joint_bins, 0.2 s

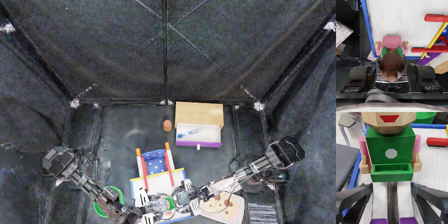R joints 26 -9 33 -23 17 27, -168 -53 176, -21 72 -65, 96 28 0, 57. L joints -34 11 -15 29 74 -55, -193 15 273, 18 -53 -83, 95 30 2, 50. Camera -231 -23 1260, 43 1 -90, 2 -100 0

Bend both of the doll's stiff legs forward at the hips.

128 128 128 128 129 129 66 137 140 106 116 138 143 181
